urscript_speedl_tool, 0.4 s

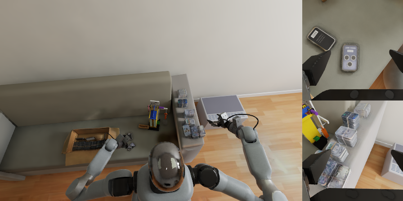R 444 1080 560, -40 58 70, 88 3 48, 98. L -226 1413 469, 40 86 32, 71 -7 -71, 98. Camera 1534, -2 83 56, 100 3 0

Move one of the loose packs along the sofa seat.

speedl(in_tool([0.000, 0.000, 0.000, 0.00, 0.00, 0.00]), a=5) # right
rq_move(0) # right
speedl(in_tool([-0.069, -0.015, 0.036, 0.06, -0.23, 0.17]), a=5) # left
rq_move(0) # left
